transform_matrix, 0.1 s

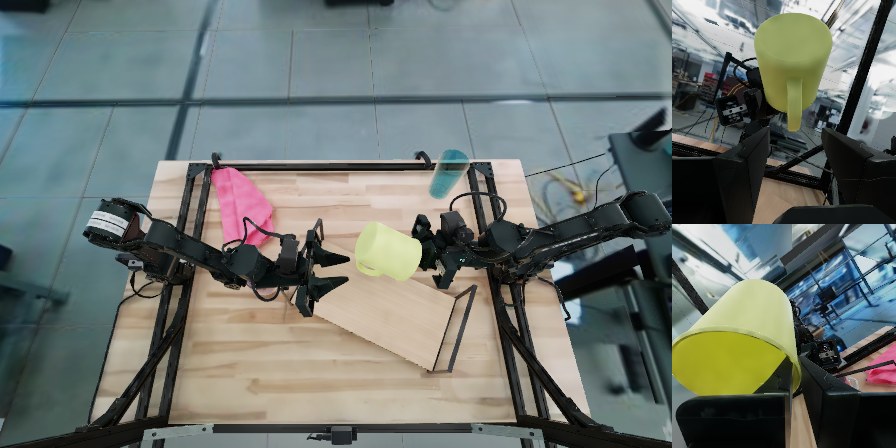R -28 -108 320, 3 98 20, 83 8 -55, 5. L -65 -2 291, 2 -97 25, -95 6 31, 43. Camera -262 10 937, 42 0 -91, 0 -100 -1
right matrix: 0.553 0.833 0.033 -0.028 -0.186 0.084 0.979 -0.108 0.812 -0.547 0.202 0.320; gripper: 0.005
left matrix: 0.315 -0.949 0.017 -0.065 0.245 0.064 -0.967 -0.002 0.917 0.309 0.252 0.291; gripper: 0.043

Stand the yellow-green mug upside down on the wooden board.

right matrix: 0.551 0.834 0.030 -0.026 -0.186 0.087 0.979 -0.108 0.813 -0.545 0.203 0.321; gripper: 0.000
left matrix: 0.322 -0.947 0.012 -0.066 0.241 0.069 -0.968 -0.008 0.916 0.314 0.251 0.296; gripper: 0.042
